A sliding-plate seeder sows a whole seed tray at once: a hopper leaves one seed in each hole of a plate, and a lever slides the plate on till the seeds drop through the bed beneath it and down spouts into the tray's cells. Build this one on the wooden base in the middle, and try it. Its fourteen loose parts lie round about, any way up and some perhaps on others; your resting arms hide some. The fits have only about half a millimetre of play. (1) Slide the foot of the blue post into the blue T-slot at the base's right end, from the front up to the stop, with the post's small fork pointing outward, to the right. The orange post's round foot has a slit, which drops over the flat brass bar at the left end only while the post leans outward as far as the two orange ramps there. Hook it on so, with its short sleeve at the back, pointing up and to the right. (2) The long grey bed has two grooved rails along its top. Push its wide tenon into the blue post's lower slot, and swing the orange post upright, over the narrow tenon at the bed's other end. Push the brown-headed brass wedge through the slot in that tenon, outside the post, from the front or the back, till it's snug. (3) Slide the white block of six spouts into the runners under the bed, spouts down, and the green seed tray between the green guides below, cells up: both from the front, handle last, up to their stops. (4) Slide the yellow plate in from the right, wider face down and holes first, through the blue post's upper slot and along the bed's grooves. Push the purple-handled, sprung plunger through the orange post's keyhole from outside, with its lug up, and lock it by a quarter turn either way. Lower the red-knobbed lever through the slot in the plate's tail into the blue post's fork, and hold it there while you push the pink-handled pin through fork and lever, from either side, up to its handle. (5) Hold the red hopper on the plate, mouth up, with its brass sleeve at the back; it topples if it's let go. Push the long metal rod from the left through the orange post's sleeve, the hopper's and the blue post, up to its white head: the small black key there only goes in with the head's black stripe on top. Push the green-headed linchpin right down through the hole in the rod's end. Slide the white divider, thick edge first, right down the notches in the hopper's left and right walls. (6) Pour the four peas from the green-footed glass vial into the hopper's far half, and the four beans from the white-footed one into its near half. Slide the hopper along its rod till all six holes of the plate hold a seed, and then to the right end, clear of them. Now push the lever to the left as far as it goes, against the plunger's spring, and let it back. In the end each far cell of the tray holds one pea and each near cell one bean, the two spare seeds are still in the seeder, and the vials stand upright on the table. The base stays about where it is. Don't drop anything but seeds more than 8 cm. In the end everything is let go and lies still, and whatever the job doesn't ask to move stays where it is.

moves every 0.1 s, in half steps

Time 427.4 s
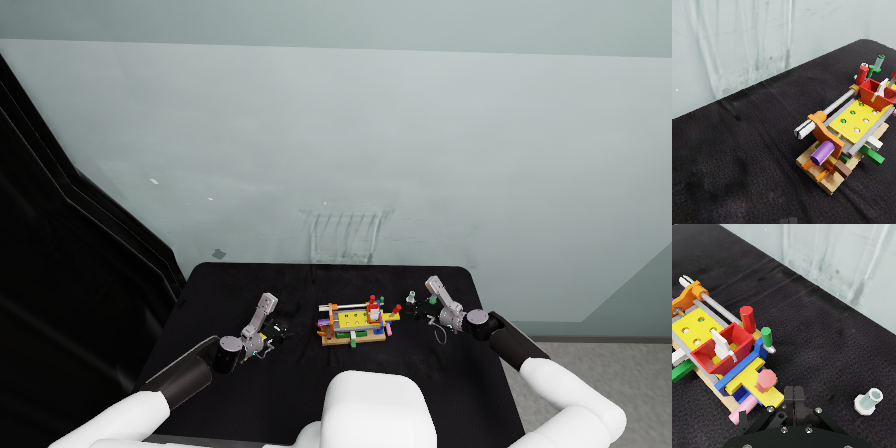C546 R568760408435550557566501575000e636691302 L464757382546562564581500442000e388687280

R508528499502488502500
R506522497500492500500
R498516498
R490512499
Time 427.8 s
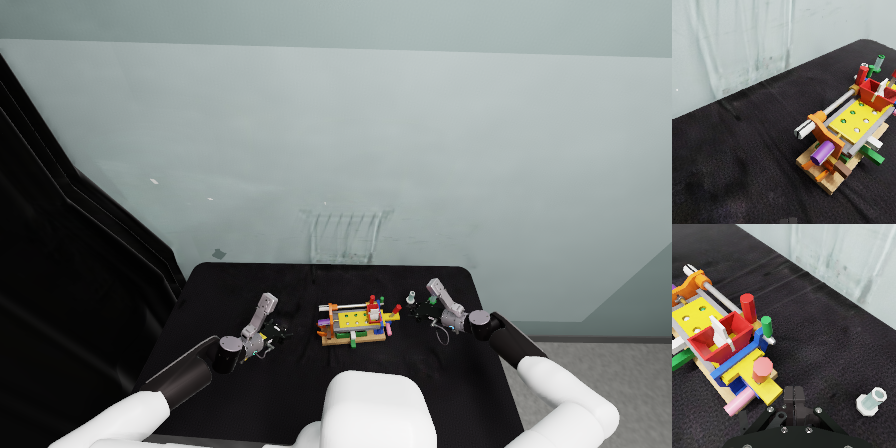C546 R569764408432550554563501578000e635692304 L464757382546562564581500442000e388687280

R488514497
R488514497
R488514497
R492510497
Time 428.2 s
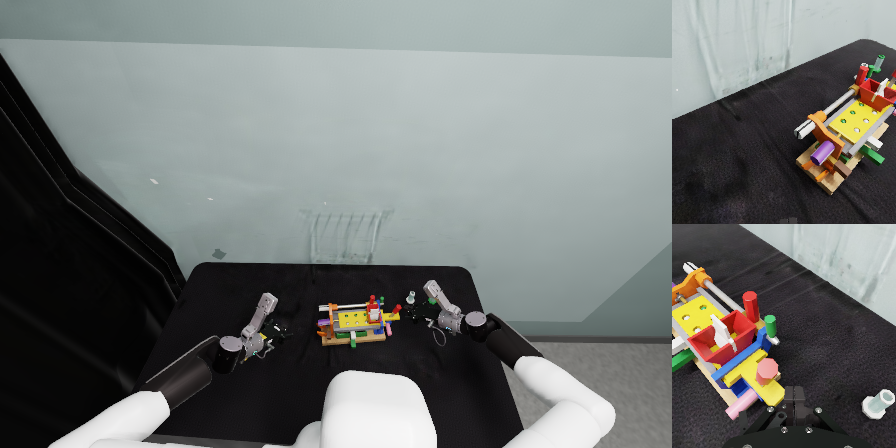C546 R567766408432550554563501578000e634693305 L464757382546562564581500442000e388687280

R496506496
hold
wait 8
R490496499
R480494498
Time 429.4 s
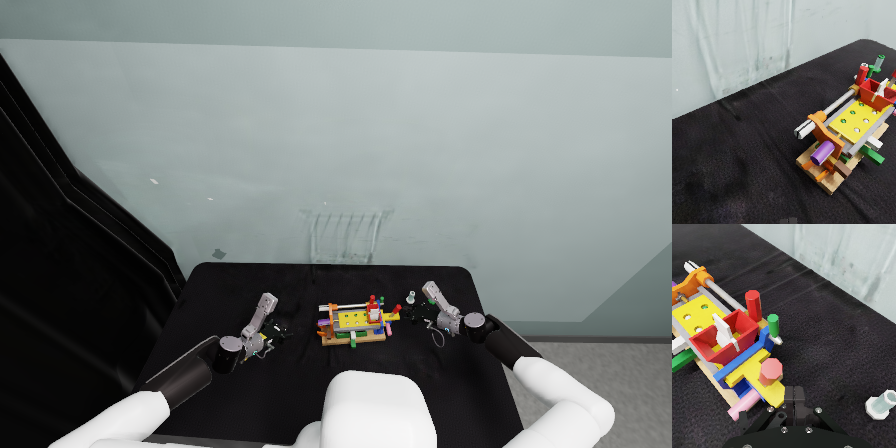C546 R566766407432550554563501578000e634694305 L464757382546562564581500442000e388687280

R474490496
R472486499
R472484501
R472484501
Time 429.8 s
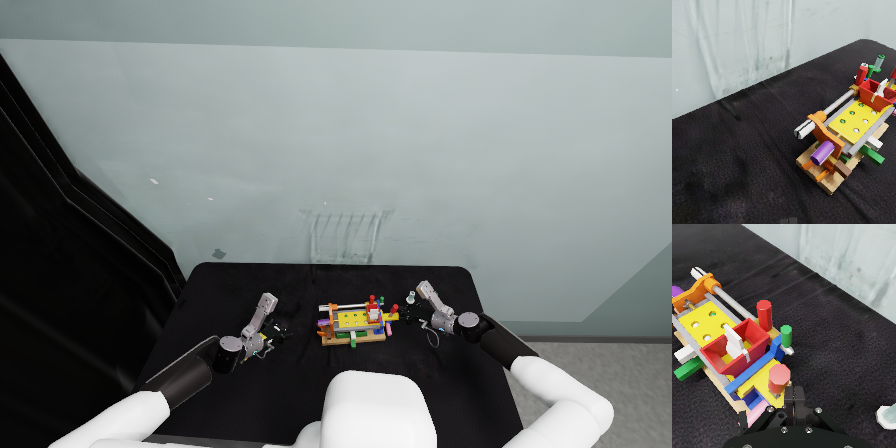C546 R561765406432550554563501578000e634693306 L464757382546562564581500442000e388687280

R470486499
R470488499
R468490499
R470490499
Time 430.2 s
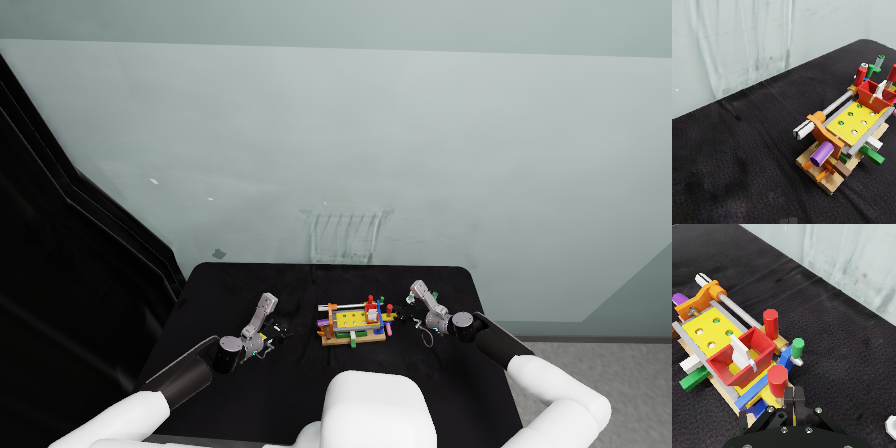C546 R556764406432550554563501578000e633693307 L464757382546562564581500442000e388687280

R478492498
R480492500
R480492502
R476492500
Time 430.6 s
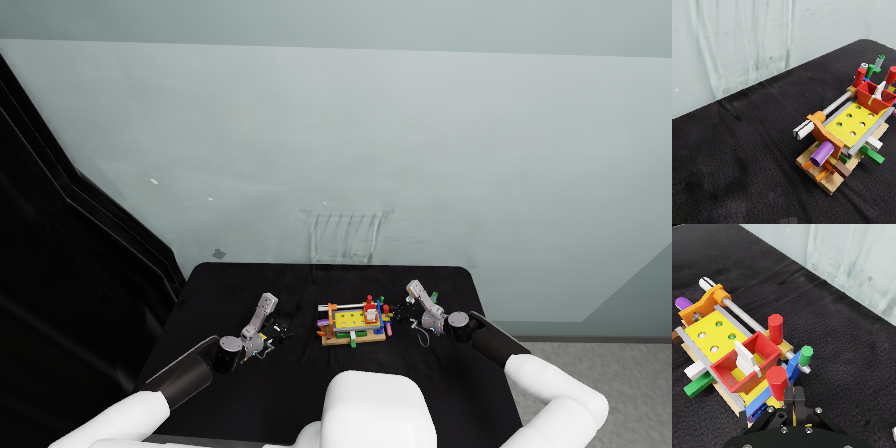C546 R553764406432550554563501578000e633693308 L464757382546562564581500442000e388687280

R482492500
R482492500
R480492500
R480492500
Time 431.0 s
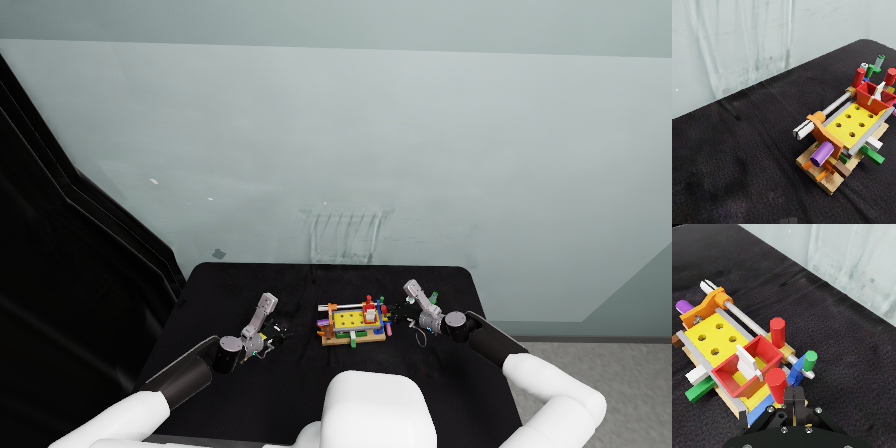C546 R551763406433550554563501578000e632693308 L464757382546562564581500442000e388687280

R484494500
R492494499
R494494499
R494494499
R496494500
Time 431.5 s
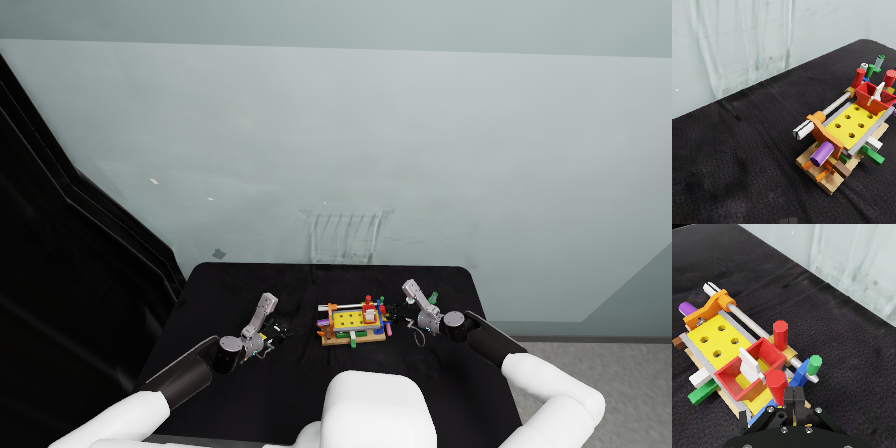C546 R550763406432550554563501578000e632693309 L464757382546562564581500442000e388687280

R496496500
hold
hold
hold
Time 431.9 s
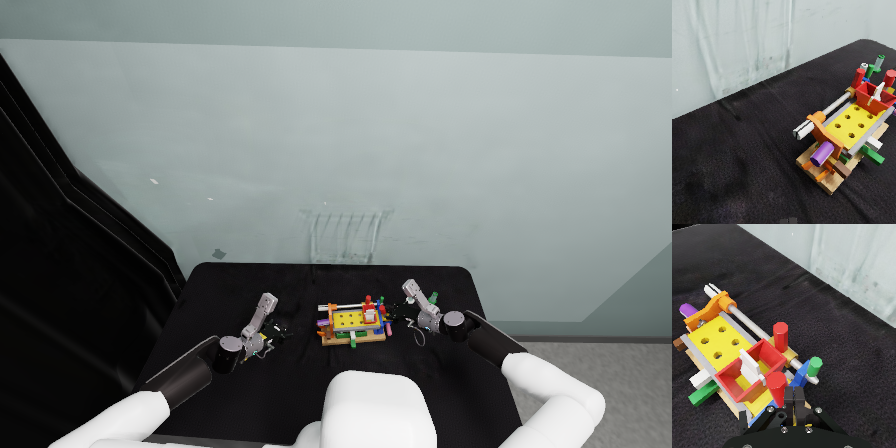C546 R550763406432550554563501578000e632693309 L464757382546562564581500442000e388687280

hold
hold
hold
hold
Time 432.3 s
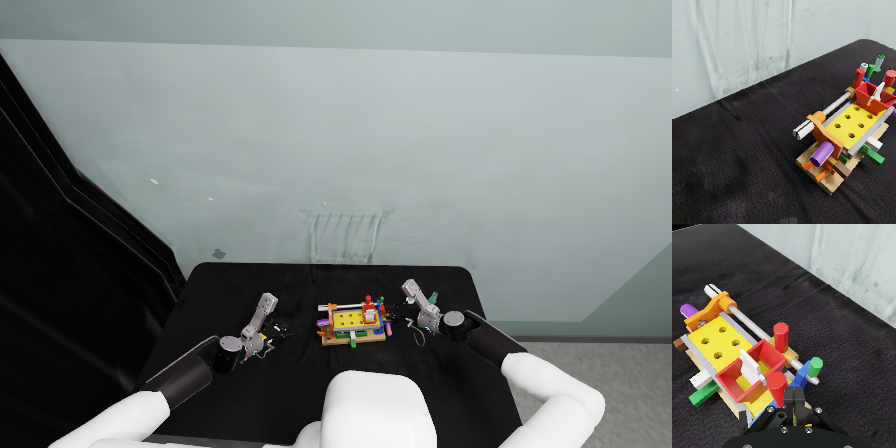C546 R550762406432550554563501578000e632693309 L464757382546562564581500442000e388687280

hold
hold
hold
hold
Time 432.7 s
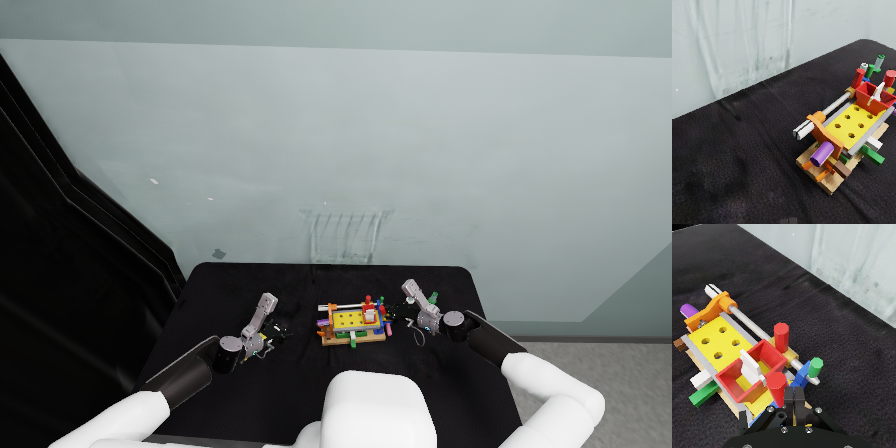C546 R550762406432550554563501578000e632693309 L464757382546562564581500442000e388687280

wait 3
R512500499
R524500500
R539502504
R547506508
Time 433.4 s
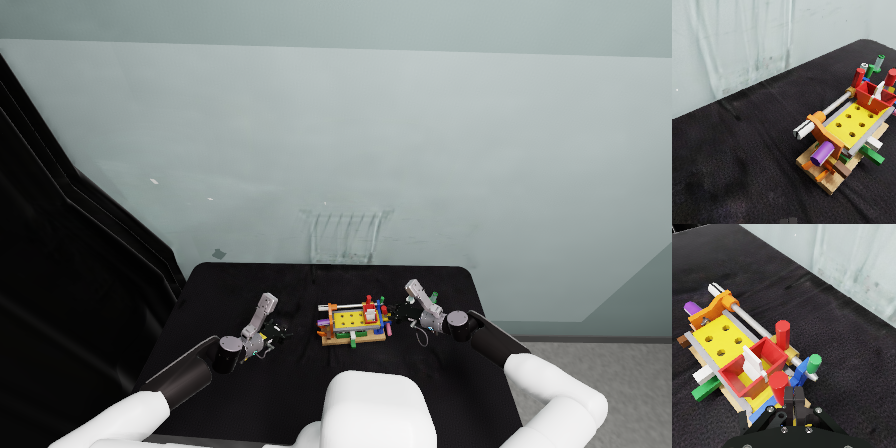C546 R552762405431549553561502579000e633693308 L464757382546562564581500442000e388687280

R547510508
R547512506
R547514506
R547518506
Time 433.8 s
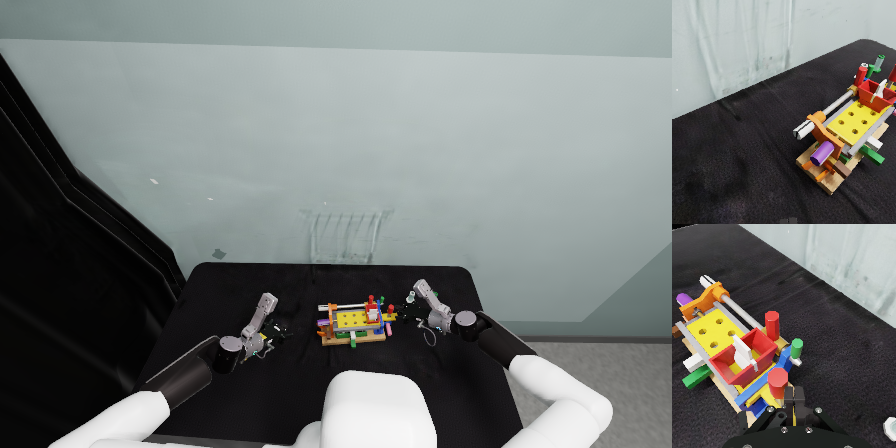C546 R559763406431549553561502579000e634693306 L464757382546562564581500442000e388687280

R545518506
R547520506
R547518508
R549518507
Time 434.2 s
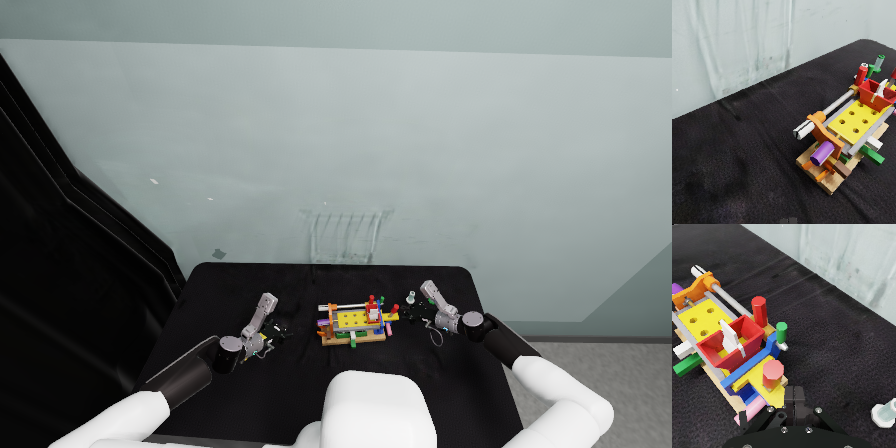C546 R565765407430549553561502579000e634693306 L464757382546562564581500442000e388687280

R547508506
R543502506
R533500505
R531492507
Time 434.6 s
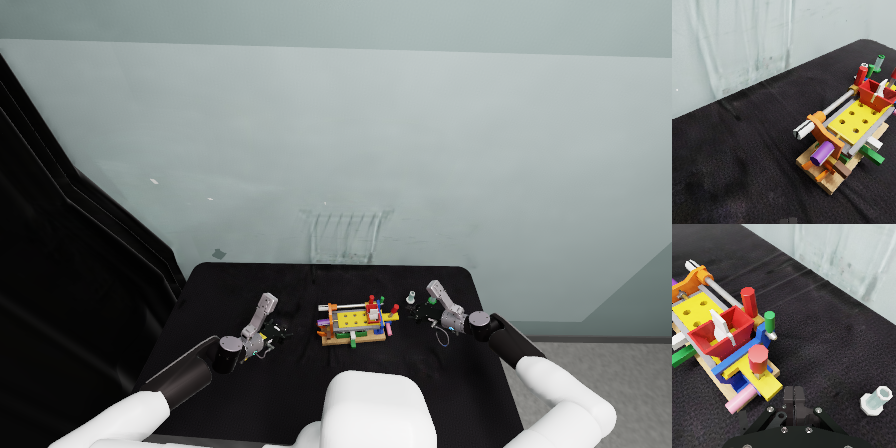C546 R570765407431549553561502579000e634693305 L464757382546562564581500442000e388687280

R535484507
R537484509
R533488507
R523494506
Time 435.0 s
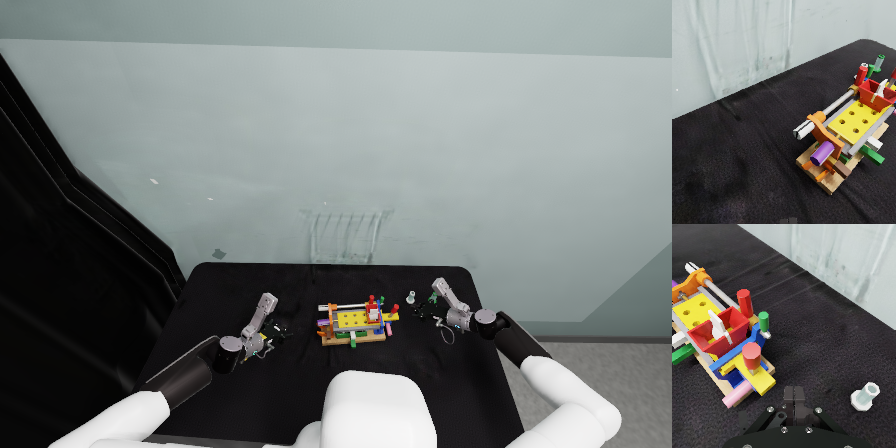C546 R573762408431549553561502579000e635692304 L464757382546562564581500442000e388687280

R516498504
R513500505
R512502503
R512502503
R512502503
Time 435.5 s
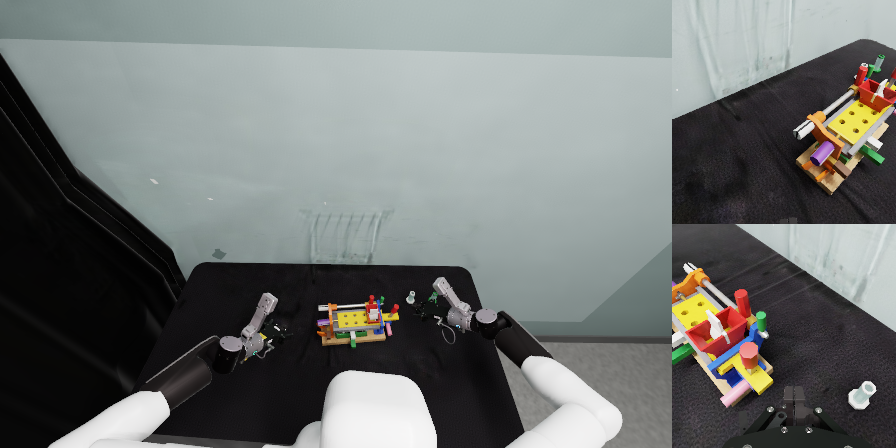C546 R574762408431549553562502579000e635692303 L464757382546562564581500442000e388687280

R510502503
R508502501
R504502500
hold
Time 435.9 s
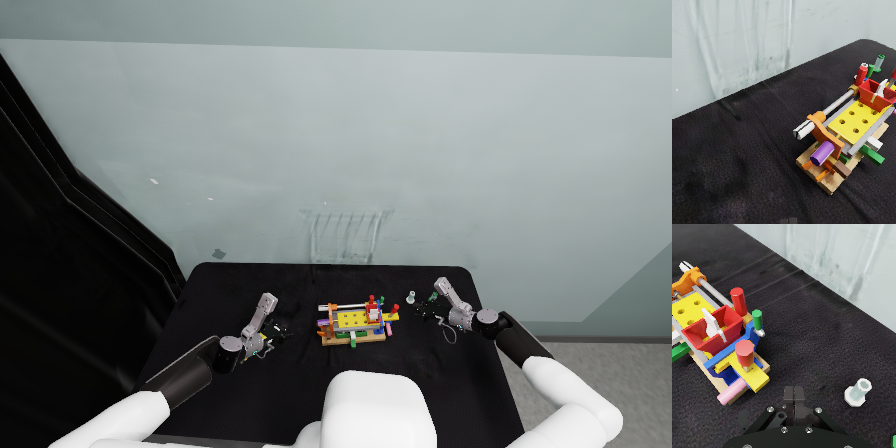C546 R575762408432549554562501578000e636692303 L464757382546562564581500442000e388687280

hold
hold
R509482493500500500517 L506476501498500504517
R517464486500500500517 L512454503499500508517
R519456488502500500531 L521428508503500510531
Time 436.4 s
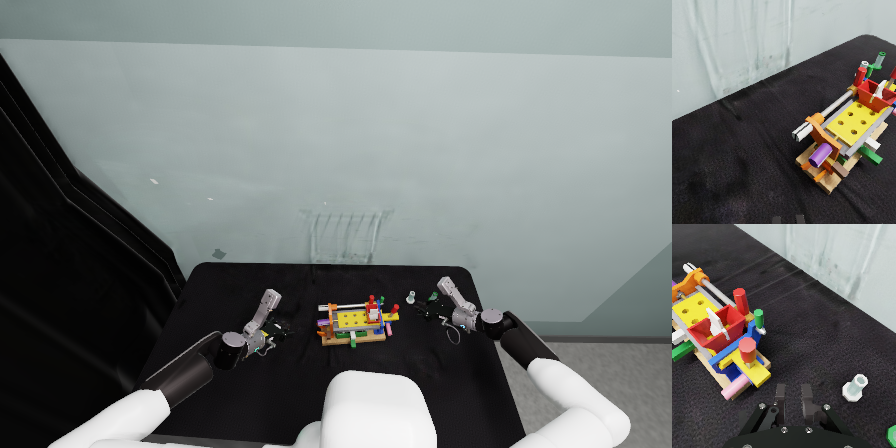C546 R577759406432550554563501578018e637690300 L465752382543565563582502442017e388686281

R513460491502500502520 L525424506501500512520
R511464491502500502512 L529418505501502512512
R507476493 L521444506503504508500
R507476493500498500518 L519448506505502508518
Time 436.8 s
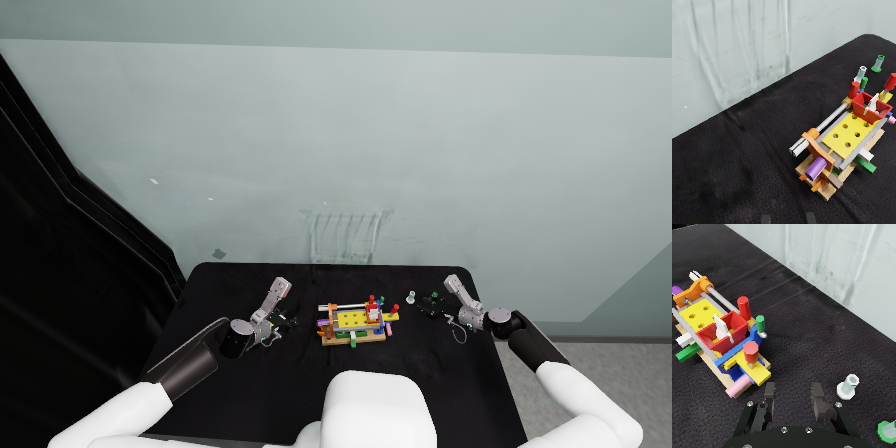C546 R580753405432549554563501578036e639688297 L469740383538568563581508442036e388685283

R507474491500498500518 L516450502501500508518
R510472495502500500512 L520444504503502508512
R506478495 L515454505503502508500
R504482496 L514464503
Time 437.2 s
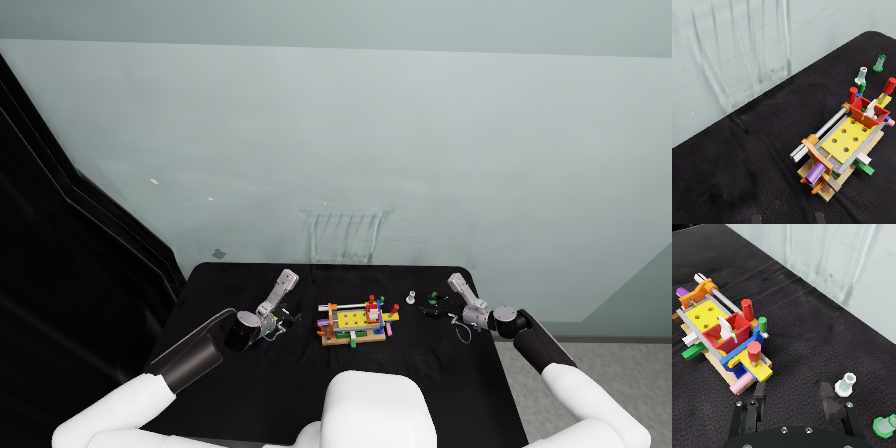C546 R581750403432550554562501578051e640687294 L471732383535570563581512442050e389684287

R509470491500500500518 L516458504501502506517
R515456487500500500518 L516450504499502510517
R511464493502500502512 L513460507503502506512
R504484500 L507480505
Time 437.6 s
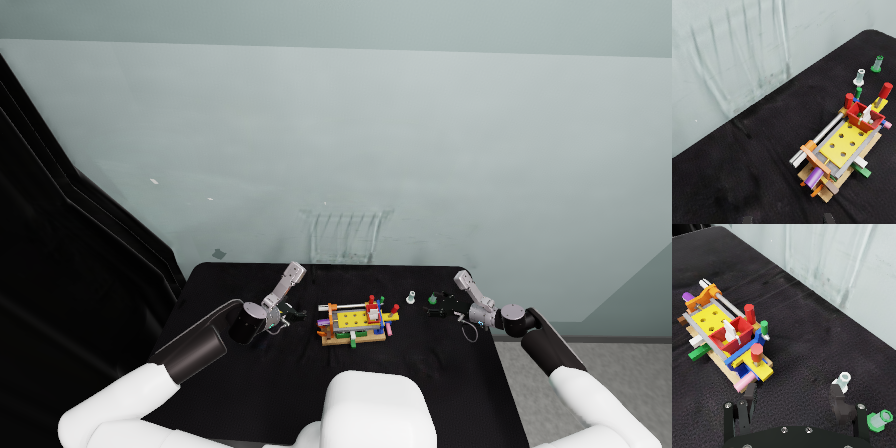C546 R584744401432550554563501578068e641685291 L473725383532572562580515441067e390682291

R498496500 L502496502
hold
hold
hold
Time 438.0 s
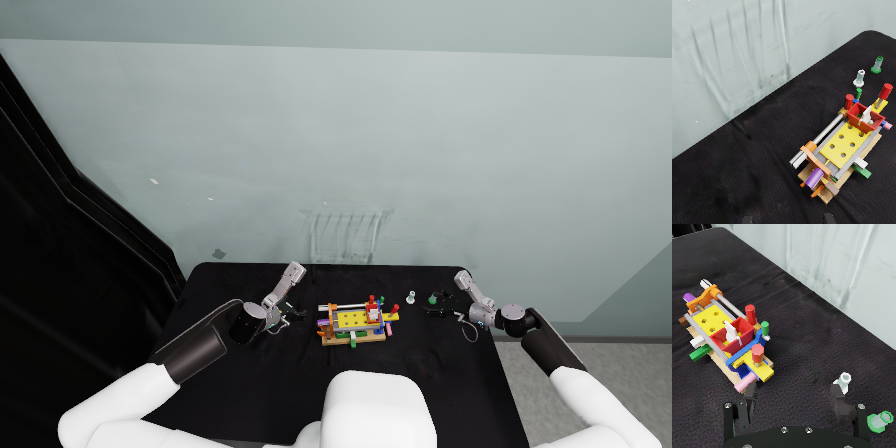C546 R584744401432549554562501578068e641685291 L474725383532571562580515442067e390682291

hold
hold
hold
hold
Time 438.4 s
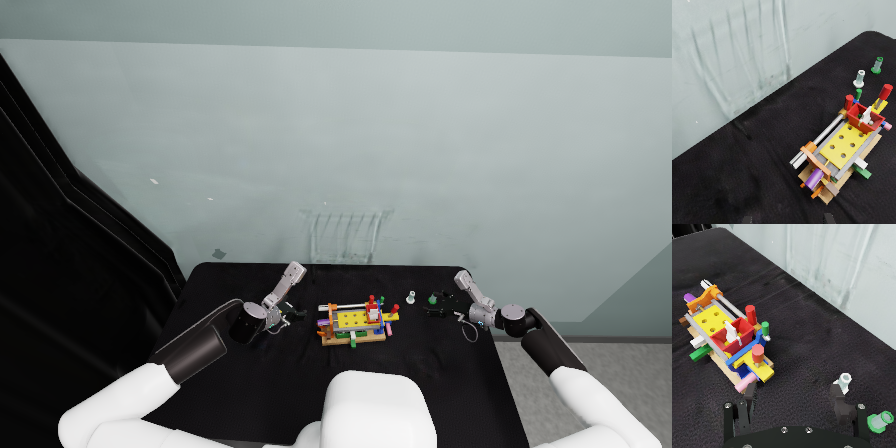C546 R584744401432549554562501578068e641685291 L474725383532571562580515442067e390682291

hold
hold
hold
hold
